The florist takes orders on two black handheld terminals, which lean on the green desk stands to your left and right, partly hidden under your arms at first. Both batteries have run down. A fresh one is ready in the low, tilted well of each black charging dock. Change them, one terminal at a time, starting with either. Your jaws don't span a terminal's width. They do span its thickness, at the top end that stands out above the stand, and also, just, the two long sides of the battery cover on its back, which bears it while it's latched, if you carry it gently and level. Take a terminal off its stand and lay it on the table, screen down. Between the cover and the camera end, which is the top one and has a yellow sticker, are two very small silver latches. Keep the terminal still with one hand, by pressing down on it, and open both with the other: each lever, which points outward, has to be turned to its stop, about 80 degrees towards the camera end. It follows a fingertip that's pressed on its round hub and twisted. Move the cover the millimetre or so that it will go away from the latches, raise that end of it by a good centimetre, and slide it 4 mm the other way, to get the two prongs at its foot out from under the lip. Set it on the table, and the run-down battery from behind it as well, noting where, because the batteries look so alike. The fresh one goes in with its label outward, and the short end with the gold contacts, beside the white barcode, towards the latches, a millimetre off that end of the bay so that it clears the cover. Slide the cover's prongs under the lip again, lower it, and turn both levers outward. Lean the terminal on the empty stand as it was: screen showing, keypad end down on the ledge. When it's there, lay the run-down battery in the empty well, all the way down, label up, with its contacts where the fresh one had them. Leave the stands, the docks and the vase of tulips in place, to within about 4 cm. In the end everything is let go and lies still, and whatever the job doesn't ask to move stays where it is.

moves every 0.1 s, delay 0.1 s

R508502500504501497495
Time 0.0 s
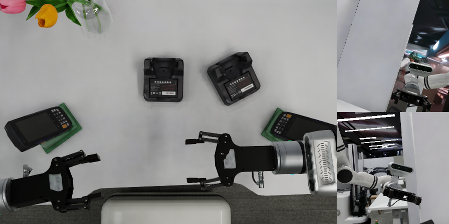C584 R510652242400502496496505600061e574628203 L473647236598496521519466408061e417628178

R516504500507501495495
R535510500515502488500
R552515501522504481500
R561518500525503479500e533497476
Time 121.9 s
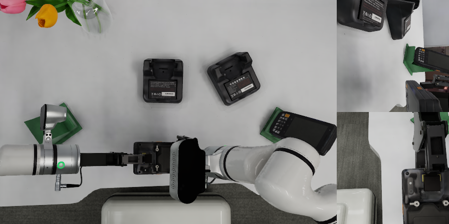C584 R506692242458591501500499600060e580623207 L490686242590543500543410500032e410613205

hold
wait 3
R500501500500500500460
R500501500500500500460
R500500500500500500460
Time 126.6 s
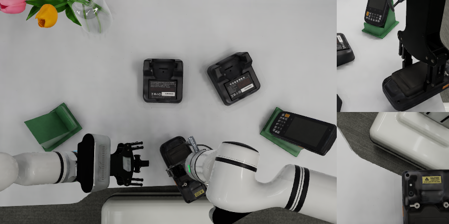C584 R511702239486599499416487447055e572608227 L490698239571571500501500400000e404609204

R503505502504470495490e490497505
R502505501503470496490
R503506499503470495490
R504506500502470495490
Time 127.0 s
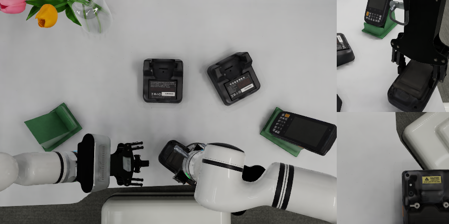C584 R513705239493600500454497411055e567606229 L490698239571571500501500400000e404609204

R503505501501469496490
R503506502502473496490
R503508501502476496490
R501511500501484497490
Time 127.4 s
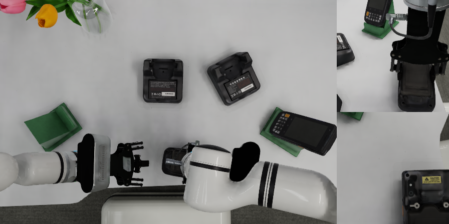C584 R514707239498600500490499400055e563605231 L490698239571571500501500400000e404609204

R501514501500493498490
R501513501
R501511501
R502509500
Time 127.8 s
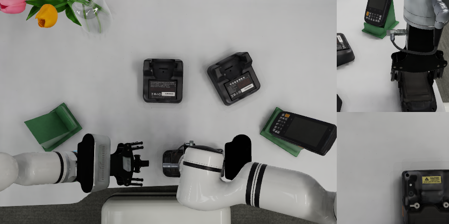C584 R513712239500600500501500400055e560606230 L490698239571571500501500400000e404609204

R502507501
R502505501
R502503501
R503502501
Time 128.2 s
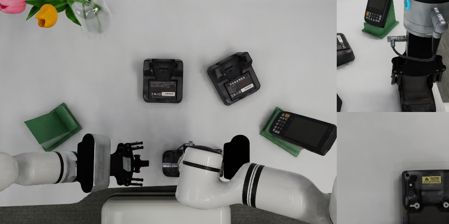C584 R513714239500600499501499400055e559607229 L490698239571571500501500400000e404609204

R503501501
R503501501
R502501502
R502501502
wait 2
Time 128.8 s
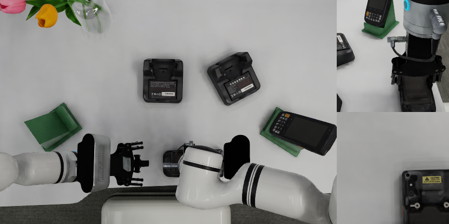C584 R514715239500600500501500400055e559607229 L490698239571571500501500400000e404609204

R501500501500500500514
R501500501500500500507
R501500500500500500505
hold
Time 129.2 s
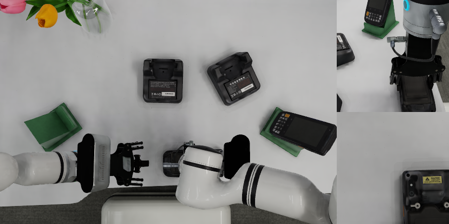C584 R514715239500600500501500400059e559607229 L490698239571571500501500400000e405609204

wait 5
R500498500 L508504499
R500496500 L516508499
R501491500 L533515498
R502486501 L544521498
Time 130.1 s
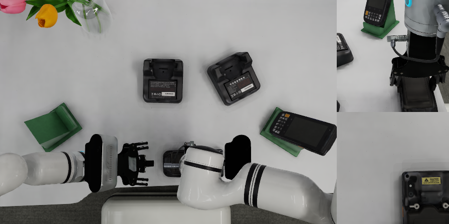C584 R514713239500600499501499400060e560607229 L494701239570571501501500400000e408611205

R510480501501500500460 L543521495
R518475500501500500460 L535521496
R521479500501500500460 L520518498
R520484501500501500471 L511512498
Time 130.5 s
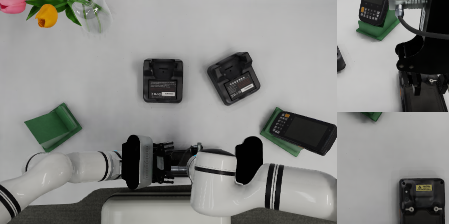C584 R518705238500600500502500400022e566603232 L508710239570571501501500400000e421618208

R511491501500501499484 L504508498
R504497502 L503504497
L501502498
L500503499
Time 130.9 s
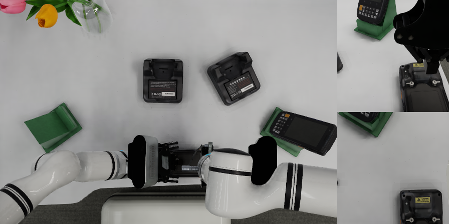C584 R522702238500600500501500400000e571600232 L510713239571571500500500400000e425620207

L500502498
L499502498
L499502498
L498502499
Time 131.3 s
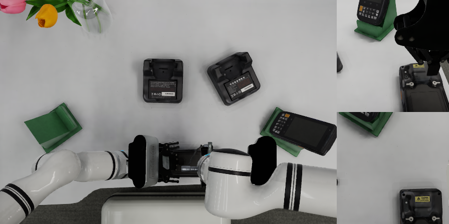C584 R522702238500600500501500400000e570600232 L510713239571570500501500400000e425621207

L498502499
L499502499
L499502499
L499502499
R501502501500487501500 L499502499
R501504503501475501500 L499502499
R503507505502465500500 L499502499
R503508507503456500500 L499502499
R503508507503455500500 L499502499
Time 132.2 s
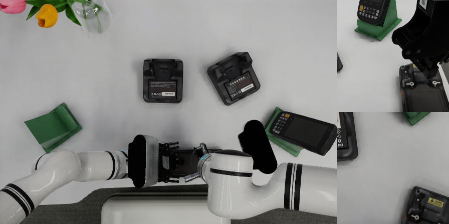C584 R522705239499600502545502411000e570599233 L510713239571570500501500400000e425621207

R503508507503455499500e502504498 L499502499
R502508507503454499500e503507496 L499502499
R503510504502455498500 L499502499
R503509504502455498500 L498502499
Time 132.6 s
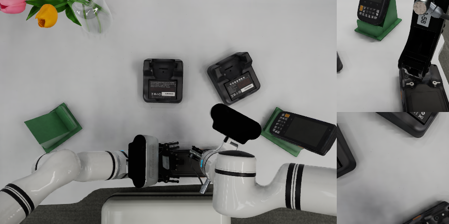C584 R524709243498600506596503472000e571599233 L510713239571570500501500400000e425621207

R501508506503454498500e502505497 L498502499
R501508506503460498500e505510494 L499502499
R503511502502465498500 L499502499
R501510500500480499500 L498502499
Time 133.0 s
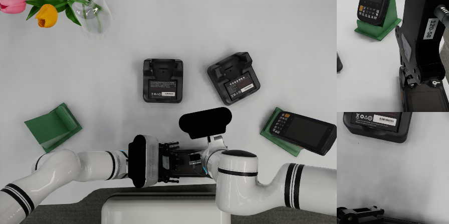C584 R524712245497600508593500536000e571601232 L510713239571570500501500400000e425621207

R501507500500496500500e503513492 L498502499
R499505499e505516490 L499502499
R502506496 L499502499
R501504498 L498502499
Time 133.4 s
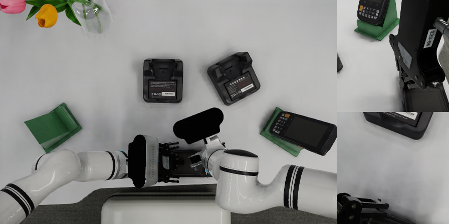C584 R524714245497600508592500539000e572604229 L510713239571570500501500400000e425621207

R500503499 L498502499
R500502499500506500500e502510493 L499502499
R500502499500513500500e502513491 L499502499
R502502496499524500500 L498502499
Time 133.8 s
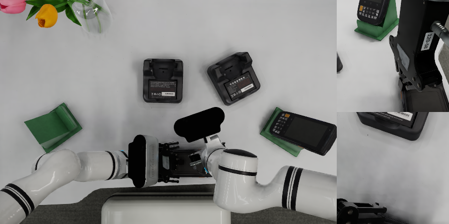C584 R524715246498600509595500530000e572607228 L510713239571570500501500400000e425621207

R503502496499533500500 L498502499
R503502496499535500500 L499502499
R503502496499535500500 L499502499
R503502496499535500500 L498502499
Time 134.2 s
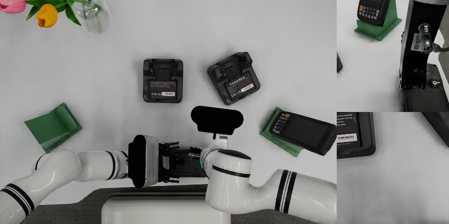C584 R525715246502600509599500484000e571611225 L510713239571570500501500400000e425621207

R502502496500535500500 L498502499
R502502495500535500500 L499502499
R501502495499535500500 L499502499
R501502495499535501500 L498502499
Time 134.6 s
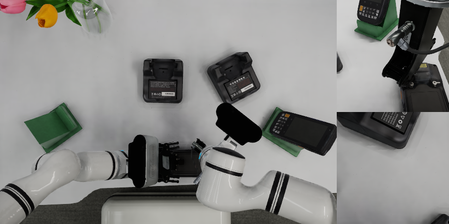C584 R527715245507600507571500429000e568615222 L510713239571570500501500400000e425621207

R500502495499535501500 L498502499
R501502494499529500500 L499502499
R500502495500522500500 L499502499
R499502496499511500500 L498502499
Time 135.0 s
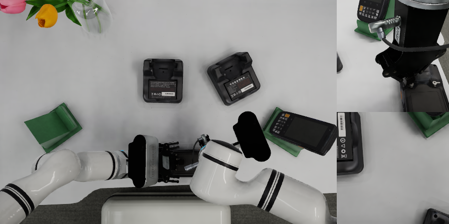C584 R527715245509600504533501406000e566617220 L510713239571570500501500400000e425621207

R499502497e500497503 L498502499
R499502497e501497503 L499502499
R499501497 L499502499
R499502497 L498502499
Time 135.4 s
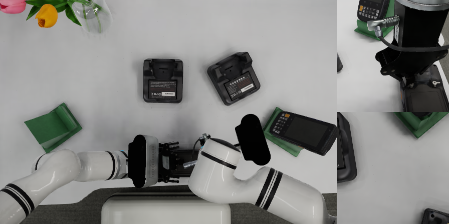C584 R527715245509600503531500405000e565617220 L510713239571570500501500400000e425621207

R499502497 L498502499
R499502497 L499502499
R499502497 L499502499
R499501496500505501500 L498502499
R499500496500510501500 L498502499
R499496496499511501500 L499502499
R500493497499510500500 L499502499
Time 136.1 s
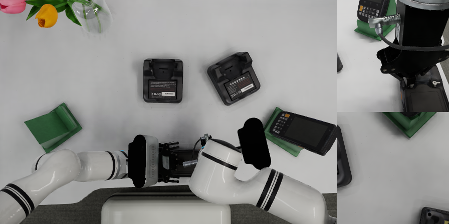C584 R527714244509600503522501402000e565617220 L510713239571570500501500400000e425621207

R499494495500522501500 L498502499
R498496493501535502500e505502497 L498502499
R498499489501541503500e506504494 L499502499
R500500491501543502500 L499502499
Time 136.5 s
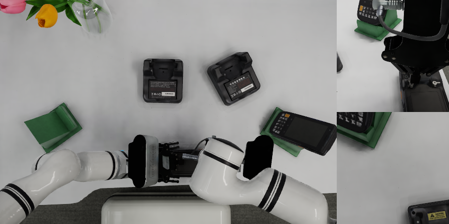C584 R526712242507600500480501402000e566618219 L510713239571570500501500400000e425621207

R501501491500542501500 L498502499
R497501489499541502500 L498502499
R497501488499542502500 L499502499
R498501489499544501500e503507490 L499502499
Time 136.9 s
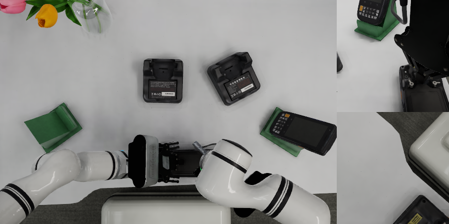C584 R526712238503600497419501442000e567622214 L510713239571570500501500400000e425621207

R497501489498543501500e503505492 L498502499
R498501491498540501500 L498502499
R498501490497542500500 L499502499
R497501488497544500500 L499502499
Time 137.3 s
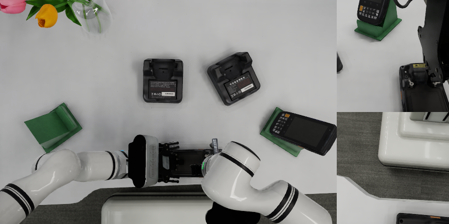C584 R525712235500600494400500505000e568625209 L510713239571570500501500400000e425621207

R497504491498530501500e504502494 L498502499
R498507493498516501500e508498502 L498502499
R502505500500507500500 L499502499
R502504501 L499502499
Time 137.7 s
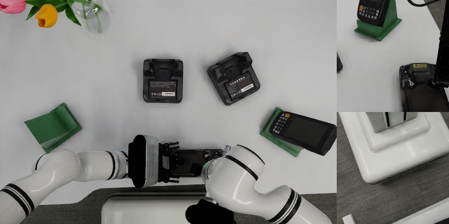C584 R524714232497600492406500535000e568626207 L510713239571570500501500400000e425621207

R501504500 L498502499
R501504500e505494509 L498502499
R500503500e507492511 L499502499
L499502499
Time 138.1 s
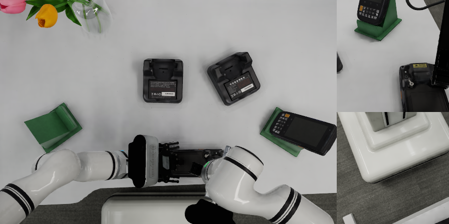C584 R524715232497600492407500536000e569625209 L510713239571570500501500400000e425621207

R501502500500491500500 L498502499
R502502500500481500500 L498502499
R503502500500473500500 L498502499
R503502500500467500500e502487518 L499502499
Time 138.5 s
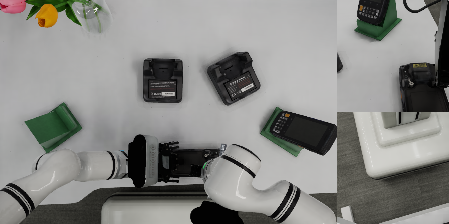C584 R525715232499600491401500515000e570623212 L510713239571570500501500400000e425621207

R503502501500466500500e501486518 L499502499
R503502501500468500500 L498502499
R502502501500467500500 L498502499
R502502501500465500500 L498502499
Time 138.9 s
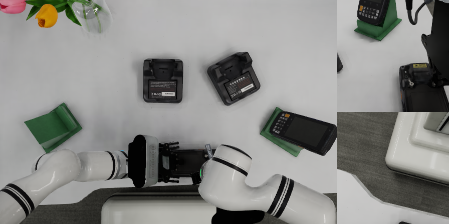C584 R526715232503600492407500464000e569619218 L510713239571570500501500400000e425621207

R502502502500465500500 L499502499
R501502502500465501500 L499502499
R501502502500467501500 L498502499
R501502502501468501500 L498502499
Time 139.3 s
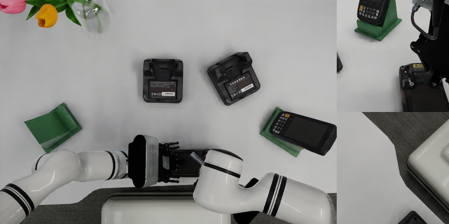C584 R527715233508600495444500417000e568615222 L510713239571570500501500400000e425621207

R500502502501473500500 L498502499
R500502501500478500500 L499502499
R500502500500488501500 L499502499
L498502499
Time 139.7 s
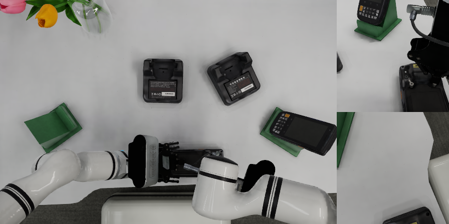C584 R527715234509600498472500404000e567613224 L510713239571570500501500400000e425621207

R500502499 L498502499
R500502499 L499502499
R500502499 L499502499
R500502499 L498502499
R500502499 L498502499
R500502499 L498502499
R500501499500498500500 L499502499
R501501500500495500500 L499502499
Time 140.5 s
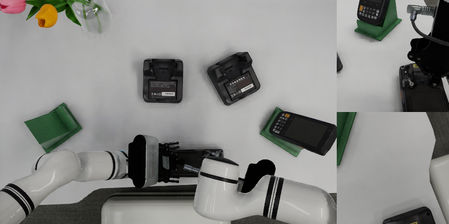C584 R527715234508600498473500404000e568613224 L510713239571570500501500400000e425621207

R501499500500492500500 L498501499
R501496500500491500500 L498501499
R497490502500492501500 L497495499
R494486504500493501500 L495490499
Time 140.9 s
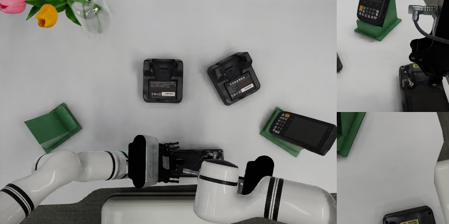C584 R526713233508600499484500401000e567612225 L510713238571571500500500400000e424620207

R481487510500491504540 L485482502
R470488515500489506540 L476477503
R472494514501492505540 L464475504
R478500508501494504532 L459474503
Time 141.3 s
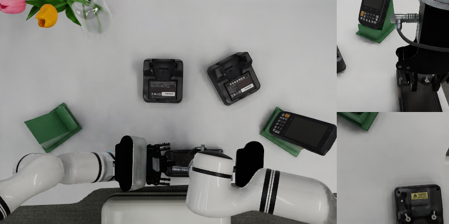C584 R517708238502600500498500400041e564609228 L501703238571571500500500400000e414614207

R488503503500496502519 L468481503
R495504501500499501509 L481488502
R499503499 L494493499
R500502499 L499497500
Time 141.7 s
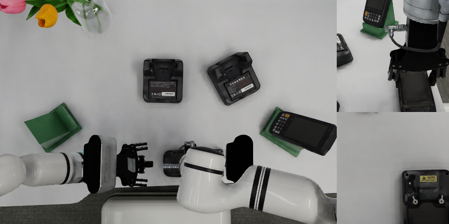C584 R514709239500600500502500400060e562609228 L492699238570571500501500400000e405609205

R500502499 L502497500
L502497500
Re500496503 L502497500
Re500496503 L502498500
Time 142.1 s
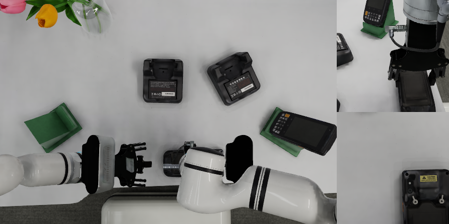C584 R514710239500600500502500400060e562609228 L492698238570571500500500400000e405609204

R500499502
hold
hold
hold
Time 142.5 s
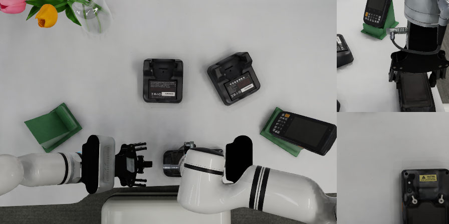C584 R514710239500600500502500400060e562608228 L492698238570571500501500400000e405609204

hold
hold
R500502500
R500503500
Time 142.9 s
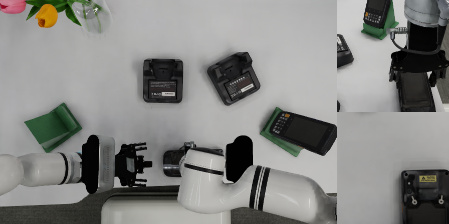C584 R514710239500600500502500400060e562608228 L492698238570571500501500400000e405609204

R500505500
R500506499
R500505498
R500504498
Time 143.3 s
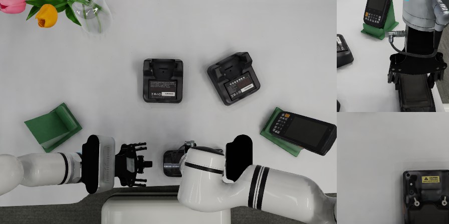C584 R514712239500600501501501400060e561609228 L492698238570571500501500400000e405609204

R500504498
R500505499
R500505499
R500505498e497497502
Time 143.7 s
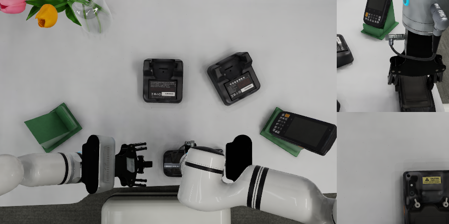C584 R514713240500600501501501400060e561609228 L492698238571571500501500400000e405609204

R500505498e497497502
R499502501
R500502501
hold
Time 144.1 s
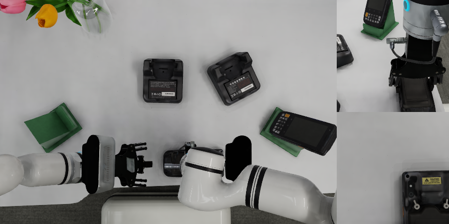C584 R514714239500600500501500400060e560609228 L492698238571571500501500400000e405609204

hold
hold
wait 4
R500500500499500500460
R500500500499500500460
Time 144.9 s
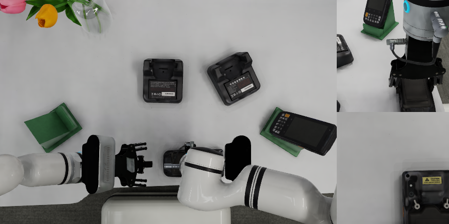C584 R514715239500600500502500400058e560609228 L492698238571571500501500400000e405609204

R500500500500500500460
R500500499500500500460
R500500499500500500460
hold
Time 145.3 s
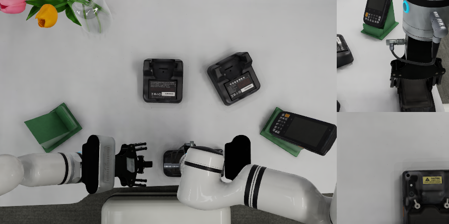C584 R514715239500600500502500400055e559609228 L492698238571571500501500400000e405609204

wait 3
R500500500
R499500500
R499499500500500498490
R499499500500500496490
R498497500500500493490
R498496500500500491490
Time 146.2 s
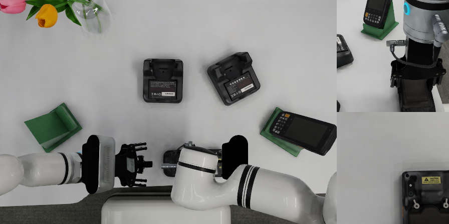C584 R514714239504600500501500400055e556608228 L492698238571571500501500400000e405609204

R498496499500499491490
R499497499500499491490
R500498499500500495490e481493501
R501499499e495493503
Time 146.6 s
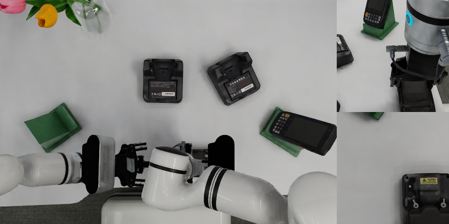C584 R514713238517598500502500400055e546607227 L492698238571571500501500400000e405609204

R504499502
R505499503
R504499502
R503499502
